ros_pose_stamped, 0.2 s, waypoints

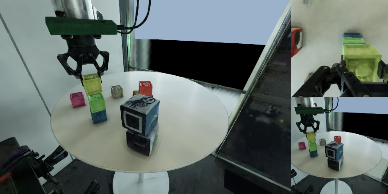R 431 -7 175, 3 1 -100, -91 42 -2, 50. Camera 237 -361 324, 72 48 -49, 57 -82 3
pose: {position: {x: 0.4314, y: -0.0069, z: 0.1753}, orientation: {x: -0.538, y: 0.843, z: -0.004, w: 0.017}}
gripper: {position: 0.0497}

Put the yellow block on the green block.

pose: {position: {x: 0.4404, y: 0.0003, z: 0.1576}, orientation: {x: -0.525, y: 0.851, z: -0.005, w: 0.011}}
gripper: {position: 0.0094}
